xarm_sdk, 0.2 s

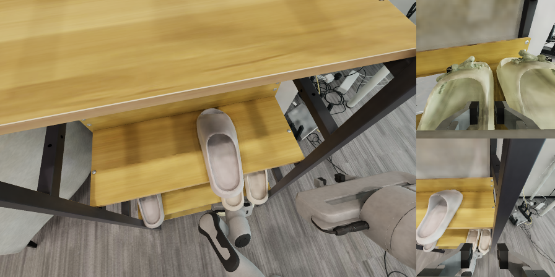R 341 -245 817, 64 0 -77, -1 -100 0, 31. L 490 -130 151, 81 -6 -58, -13 -99 -7, 20. Camera 290 12 1216, 44 -9 -89, -22 -98 -1
right.set_servo_cartesian([341.0, -245.2, 817.4, 180.0, -40.1, -0.4])
right.set_gripper_position(337)
left.set_servo_cartesian([489.6, -129.5, 151.0, -172.7, -54.3, -13.4])
left.set_gripper_position(223)

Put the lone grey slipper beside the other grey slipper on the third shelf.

right.set_servo_cartesian([340.9, -245.2, 817.4, 179.9, -40.0, -0.3])
right.set_gripper_position(345)
left.set_servo_cartesian([487.9, -131.5, 150.8, -173.0, -54.4, -13.2])
left.set_gripper_position(239)
